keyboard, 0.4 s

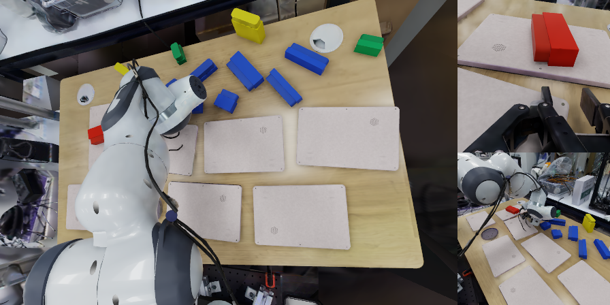R -549 671 198, -91 40 -12, -16 -7 98, 37. Camera 700, -28 95 11, 96 28 0

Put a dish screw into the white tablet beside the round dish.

> d1 r19 s5 i4 q2 l2
